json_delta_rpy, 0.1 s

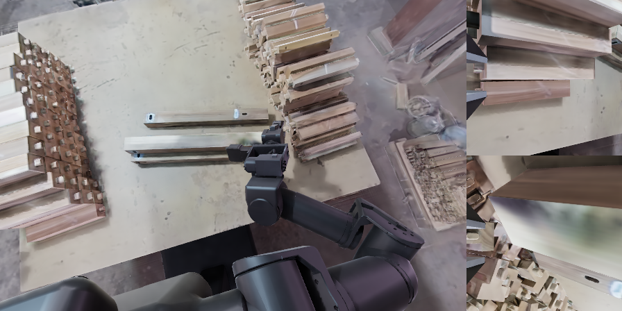R 348 -424 104, 58 -55 -60, 74 5 67, 31. L 270 469 173, 6 -59 -80, -100 -5 -3, 31. Camera 149 -201 725, 24 -8 -97, -27 -96 1

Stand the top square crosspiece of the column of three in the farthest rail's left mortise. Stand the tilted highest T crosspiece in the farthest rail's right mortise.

{"right": {"position": {"x": 0.5, "y": -0.2, "z": -0.1}, "grip": 0.28}, "left": {"position": {"x": 1.2, "y": 2.7, "z": -1.7}, "rotation": {"roll": 0.2, "pitch": 0.3, "yaw": 0.2}, "grip": 0.28}}
